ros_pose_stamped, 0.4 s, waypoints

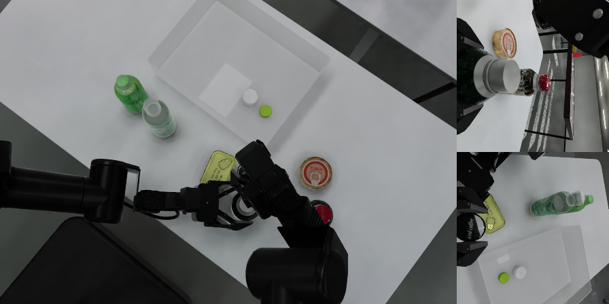R 522 -164 184, 16 61 -78, 96 -27 0, 37. L 477 -210 69, 55 -80 -26, -82 -57 0, 65. Camera 409 -205 1027, 14 11 -98, 61 -80 0
right_pose: {position: {x: 0.5221, y: -0.1638, z: 0.1836}, orientation: {x: -0.751, y: -0.570, z: -0.263, w: 0.203}}
right_gripper: {position: 0.0373}
left_pose: {position: {x: 0.4770, y: -0.2096, z: 0.0689}, orientation: {x: 0.702, y: -0.371, z: 0.539, w: 0.282}}
left_gripper: {position: 0.0652}

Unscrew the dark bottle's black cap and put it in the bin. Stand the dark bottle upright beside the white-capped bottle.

right_pose: {position: {x: 0.5389, y: -0.1426, z: 0.1893}, orientation: {x: -0.805, y: -0.491, z: -0.284, w: 0.175}}
right_gripper: {position: 0.0000}
left_pose: {position: {x: 0.4753, y: -0.2048, z: 0.1216}, orientation: {x: 0.700, y: -0.369, z: 0.541, w: 0.284}}
left_gripper: {position: 0.0244}
